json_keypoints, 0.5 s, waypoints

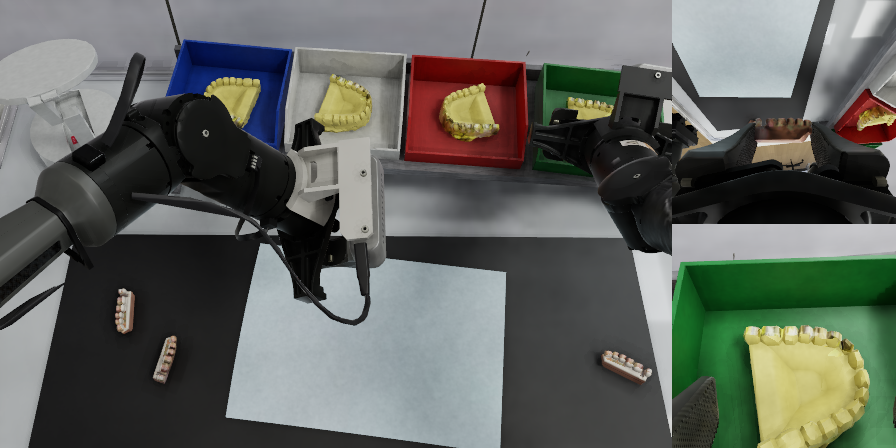R 458 -291 146, 79 -17 -59, -22 -98 -1, 74. L 309 -18 192, 9 -58 -81, 99 -1 11, 51. Camera 1 -1 770, 48 0 -88, -2 -100 -1
{"right": {"points": [363.5, -270.6, 216.7, 468.6, -245.1, 146.5, 447.9, -337.2, 145.6]}, "left": {"points": [298.6, 50.8, 289.2, 344.2, -18.8, 195.7, 273.8, -18.2, 187.8]}}

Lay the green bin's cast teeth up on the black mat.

{"right": {"points": [386.8, -278.5, 193.4, 492.5, -252.6, 124.2, 472.5, -344.6, 123.4]}, "left": {"points": [298.4, 50.8, 289.1, 338.4, -18.7, 195.0, 279.0, -18.2, 188.3]}}
